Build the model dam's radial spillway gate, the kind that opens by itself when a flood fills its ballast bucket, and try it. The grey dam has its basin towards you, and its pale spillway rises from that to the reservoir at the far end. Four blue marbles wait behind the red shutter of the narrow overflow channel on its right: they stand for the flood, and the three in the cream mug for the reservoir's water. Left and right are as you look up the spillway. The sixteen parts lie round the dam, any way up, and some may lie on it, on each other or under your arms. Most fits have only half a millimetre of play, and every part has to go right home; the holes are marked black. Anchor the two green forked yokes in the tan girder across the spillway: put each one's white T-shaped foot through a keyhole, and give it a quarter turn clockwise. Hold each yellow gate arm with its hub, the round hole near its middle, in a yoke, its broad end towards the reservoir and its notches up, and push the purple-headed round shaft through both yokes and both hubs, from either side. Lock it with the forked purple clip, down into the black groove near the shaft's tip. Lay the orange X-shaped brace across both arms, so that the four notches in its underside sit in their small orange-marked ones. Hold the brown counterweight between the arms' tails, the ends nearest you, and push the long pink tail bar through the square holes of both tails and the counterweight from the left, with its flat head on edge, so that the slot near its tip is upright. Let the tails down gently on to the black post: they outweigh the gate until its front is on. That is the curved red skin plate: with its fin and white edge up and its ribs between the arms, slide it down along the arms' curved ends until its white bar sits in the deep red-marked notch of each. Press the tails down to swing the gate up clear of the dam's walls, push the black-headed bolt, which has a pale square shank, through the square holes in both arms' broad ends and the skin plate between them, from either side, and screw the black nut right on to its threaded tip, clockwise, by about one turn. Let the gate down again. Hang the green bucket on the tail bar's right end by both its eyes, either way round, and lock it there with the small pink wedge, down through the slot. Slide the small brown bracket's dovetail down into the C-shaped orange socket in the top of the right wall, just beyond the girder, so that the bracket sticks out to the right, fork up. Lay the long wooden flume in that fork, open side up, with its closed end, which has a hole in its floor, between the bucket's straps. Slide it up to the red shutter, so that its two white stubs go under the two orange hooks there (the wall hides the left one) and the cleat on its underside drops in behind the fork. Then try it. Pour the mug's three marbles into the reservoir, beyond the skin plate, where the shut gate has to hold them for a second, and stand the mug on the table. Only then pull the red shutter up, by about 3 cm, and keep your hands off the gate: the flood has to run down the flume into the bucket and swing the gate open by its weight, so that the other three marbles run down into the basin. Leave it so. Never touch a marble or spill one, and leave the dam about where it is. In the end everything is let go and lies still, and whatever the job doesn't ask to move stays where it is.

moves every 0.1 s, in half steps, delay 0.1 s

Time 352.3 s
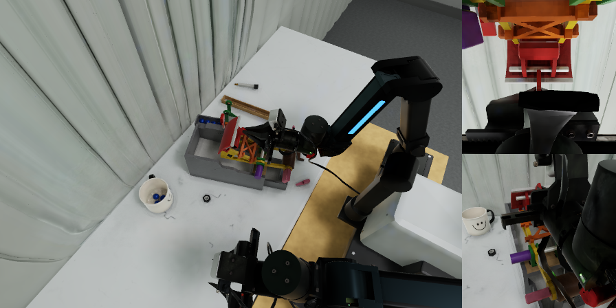C559 R508661370403495523477499403006 L490651274416551517481502402042

R502488500 L501502492
R502488500 L501502492
R502490500 L501502490
R502488500 L501502490
R502488500 L501502492
R502488500 L501502492
R502488500 L501502490
R502488500 L501502490
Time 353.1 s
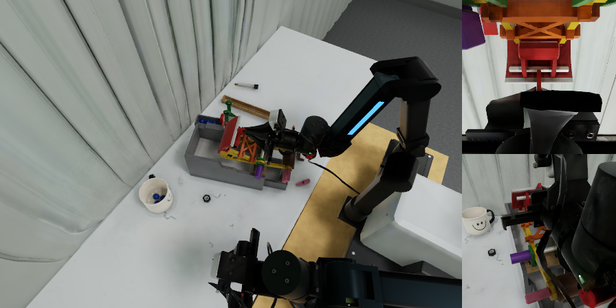C559 R508661370403494523477500403006 L490651274416551517481502402042

R502490500 L501502492
R502494500 L501502492
L501502490
L501502490
L501502492
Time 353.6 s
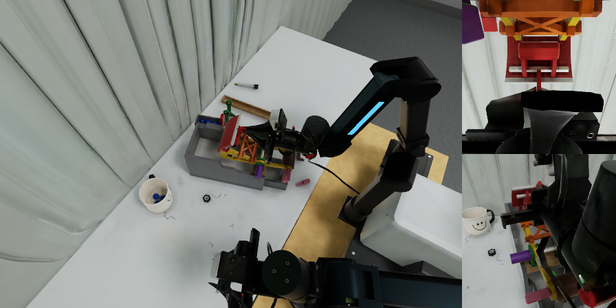C559 R508660370403492524476500403006 L490651274416551517481502402042

L501502492
L501502490
L501502490
L501502492
L501502492
L501502490
L501502490
L501502492
L501502492
L501502490
R498506500497500494496 L501502490
R496512498495500490496 L501502492
R496514498495500492496 L501502492
R498510500 L501502490
L501502490
L501502492
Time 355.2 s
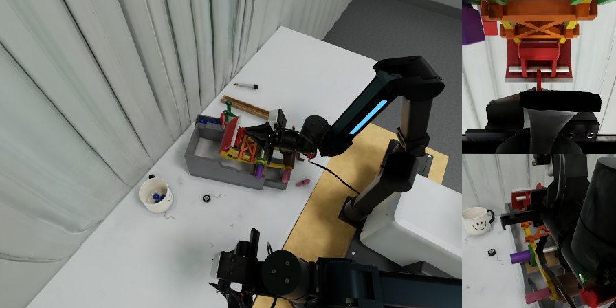C559 R508661370403496524476500403006 L490651274416551517481502402042

L501502492
L501502490
L501502490
L501502492
L501502492
L501502490
L501502490
L501502492
L501502492
L501502490
L501502490
L501502492
L501502492
L501502490
L501502490
L501502492
L501502492
L501502490
L501502490
L501502492
L501502492
R498504498500500496496 L501502490
R496506498499500494496 L501502490
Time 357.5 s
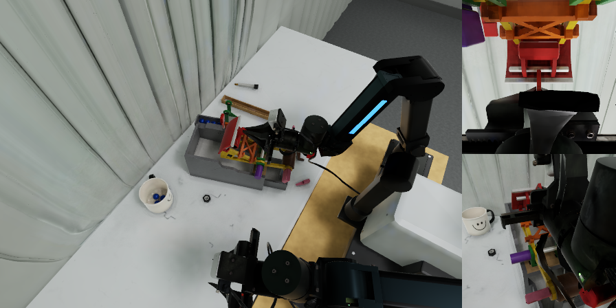C559 R508661370403497524476499403006 L490651274416551517481502402042

R496510500499500490496 L501502492
R494510501497500488496 L501502492
R496504500497500492496 L501502490
R494508501497500490496 L501502490
R492510501497500486496 L501502492
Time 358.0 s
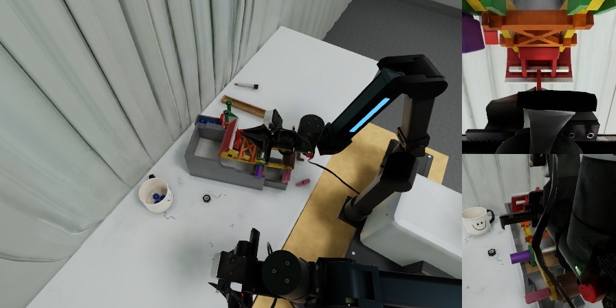C559 R507663370403503524476499403006 L490651274416551517481502402042

R494508501497500488496 L501502492
R494510503497500488496 L501502490
R490512503497498486496 L501502490
R492510501497498488496 L501502492
R494510501497500488496 L501502492
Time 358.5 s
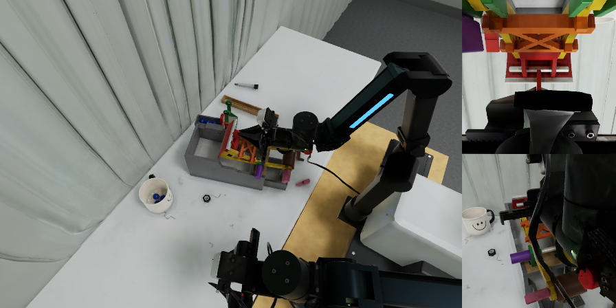C559 R505665371404513524476499403006 L490651274416551517481502402042

R492510501497500486496 L501502490
R494508501497500488496 L501502490
R494508501497498486496 L501502492
R492510501497498486496 L501502492
R494510501497498488496 L501502490
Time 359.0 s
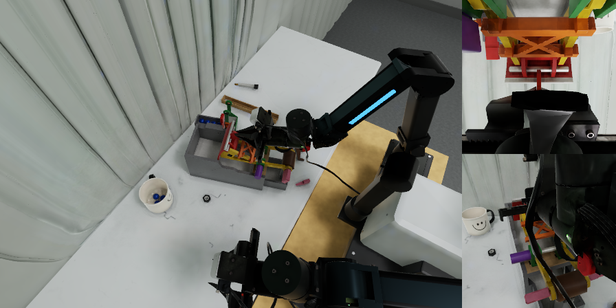C559 R503667371405522524476500403006 L490651274416551517481502402042

R494510501497500488496 L501502490
R492510501497500486496 L501502492
R494510501497500488496 L501502492
R494510501497500488496 L501502490
R494512501497498486496 L501502490
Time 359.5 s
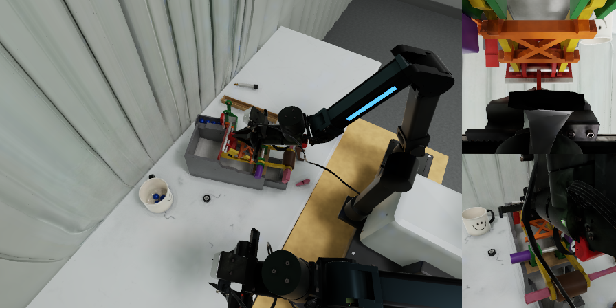C559 R501669372408532523476500403006 L490651274416551517481502402042

R494512501497498488496 L501502492
R494514499497500486496 L501502492
R492514499497500484496 L501502490
R494514499497498486496 L501502490
R494512499497498488496 L501502492
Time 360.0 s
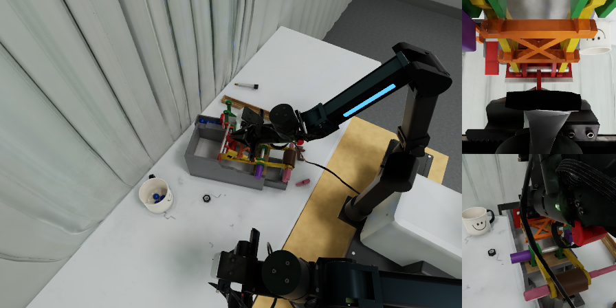C559 R499672372412542522476500403006 L490651274416551517481502402042

R494514499497498486496 L501502492
R496512498497500488496 L501502490
R496514498497500486496 L501502490
R494516499497498484496 L501502492
R496514498497498486496 L501502492
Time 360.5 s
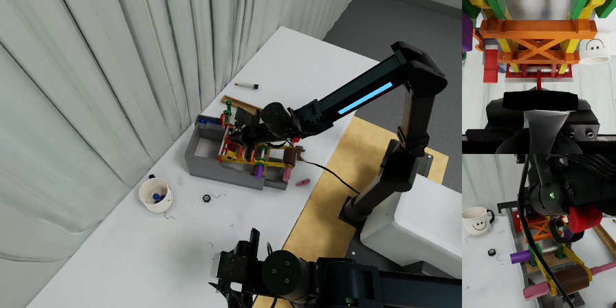C559 R497675372416550521476500403006 L490651274416551517481502402042

R496514498497500488496 L501502490
R496514498497500486496 L501502490
R496512498497498486496 L501502492
R498514498497498486496 L501502492
R498514498497500486496 L501502490
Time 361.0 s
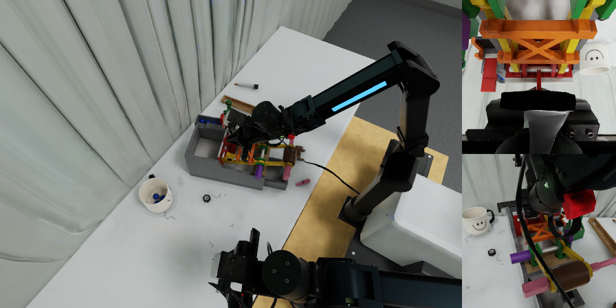C559 R496678373422560519476500403006 L490651274416551517481502402042

R498512498497500488496 L501502490
R498514498497498486496 L501502492
R498516498497498484496 L501502492
R498514498497500486496 L501502490
R500512498497500488496 L501502490
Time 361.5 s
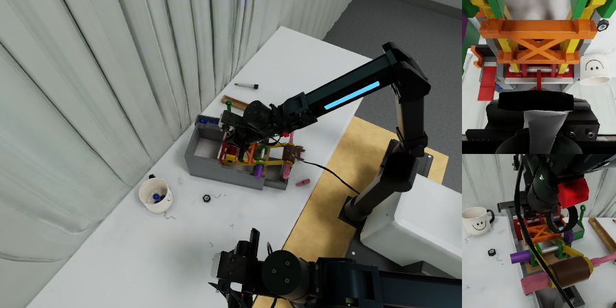C559 R495681373428568518476500403006 L490651274416551517481502402042

R500510498497500490496 L501502492
R500506498497500494496 L501502492
L501502490
L501502490
L501502492
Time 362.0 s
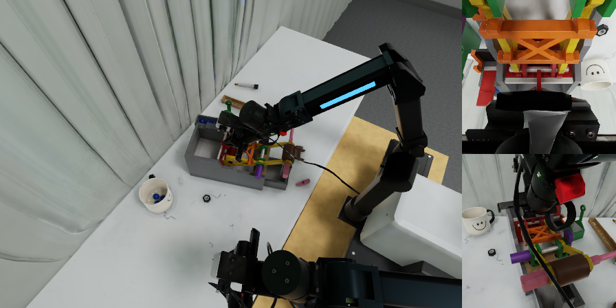C559 R495683373432572517476500403006 L490651274416551517481502402042

L501502492
L501502490
L501502490
L501502492
L501502492
L501502490
L501502490
L501502492
L501502492
L501502490
L501502490
L501502492
L501502492
L501502490
L501502490
L501502492
L501502492
L501502490
L501502490
L501502492
L501502492
R502500500500498500514 L501502490
R502500500500498500510 L501502490
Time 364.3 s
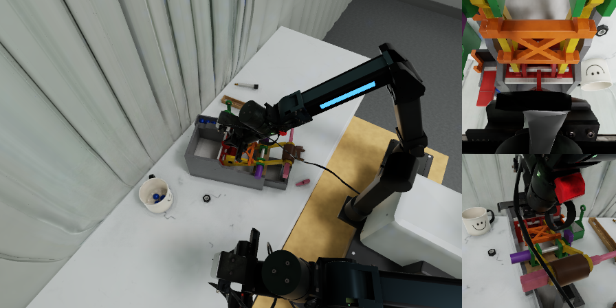C559 R495683373433572517475500403006 L490651274416551517481502402042

R500500500500500500505 L501502492
L501502492
L501502490
R500500504 L501502490
R500500504 L501502492
R500500504 L501502492
R500498504 L501502490
R502496504 L501502490
R514484501 L501502492
R526474498 L501502492
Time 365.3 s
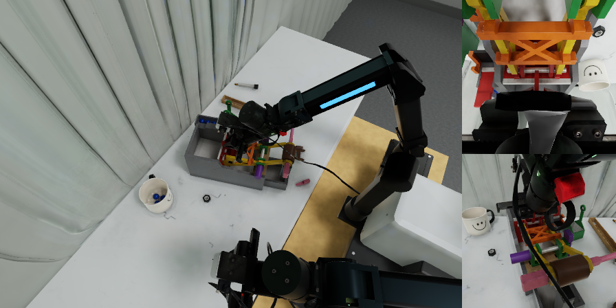C559 R495682372433572516476499403015 L490651274416551517481502402042

R534464503 L501502490
R541464510502500498500 L501502490
R530486545501502494500 L501502492
R517508577501502492500 L501502492
R510536612501500490506 L501502490
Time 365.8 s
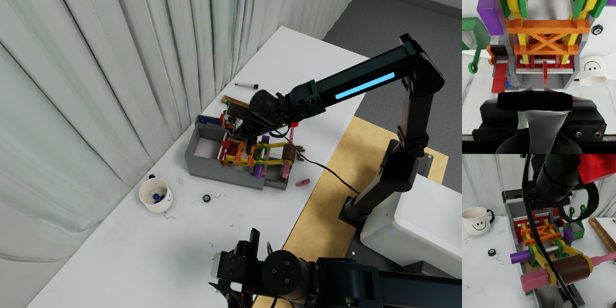C559 R502676377433573517476500403015 L490651274416551517481502402042

R503548624501498492506 L501502490
R506554630501496492507 L501502492
R508548630500496496500 L501502492
R516544627500494498505 L501502490
R524546626 L501502490
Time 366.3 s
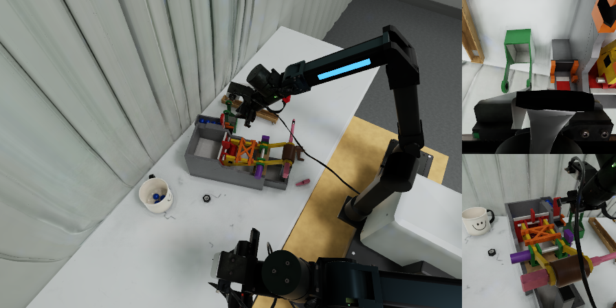C559 R504686405439577517474501403024 L490651274416551517481502402042

R533546623500496498505 L501502492
R537546623 L501502492
R547544620500496502506 L501502490
R555544617500494502500 L501502490
R563542613500494504505 L501502492
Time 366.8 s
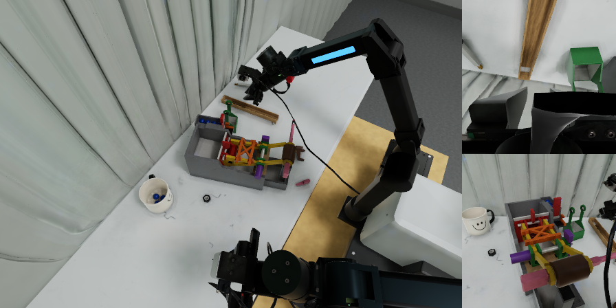C559 R515699439440578517474500404033 L490651274416551517481502402042

R566542610501496506500 L501502492
R567538596501496506500 L501502490
R566536586501496506500 L501502490
R547524558501494506500 L501502492
R531516535500496504500 L501502492
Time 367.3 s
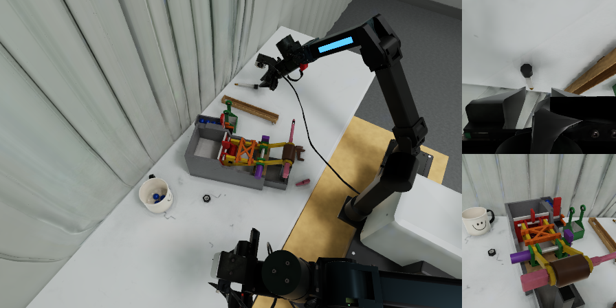C559 R532708465438577517473499404036 L490651274416551517481502402042

R509506511500496504500 L501502490
R498502498500494504500 L501502490
R495502494 L501502492
R498504496 L501502492
R498504496 L501502490
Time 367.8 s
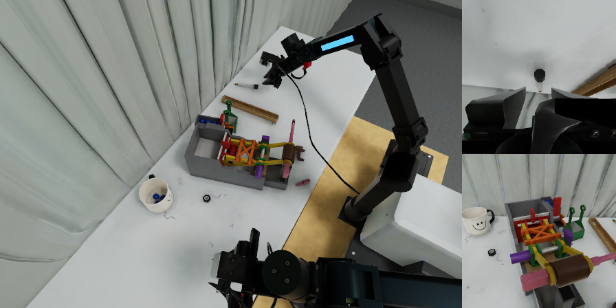C559 R534709468437576517474500403036 L490651274416551517481502402042

R498504496 L501502490
R498504496 L501502492
R498504496 L501502492
L501502490
L501502490
L501502492
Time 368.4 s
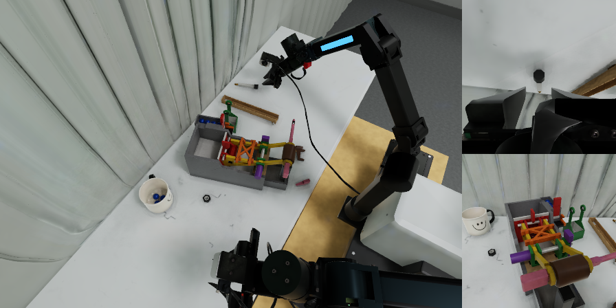C559 R534709468437576516475500403036 L490651274416551517481502402042

L501502492
L501502490
L501502490
L501502492
L501502492
L501502490
L501502490
L503502492
L501502492
L501502490
L501502490
L501502492
L501502492
L501502490
R494508501 L501502490
R488514503 L501502492
R480522504 L501502492
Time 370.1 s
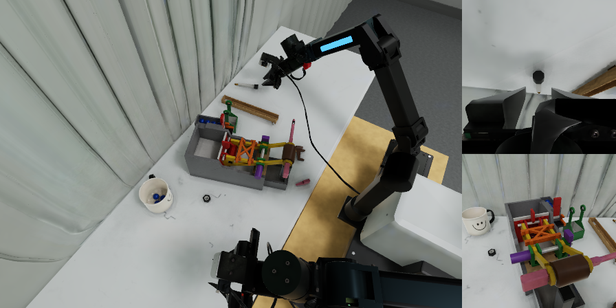C559 R534711468436575516475499403036 L490651274416551517481502402042

R476522504 L501502490
R478518506 L501502490
R486512505 L501502492
R488508505 L501502492
R488508505 L501502490
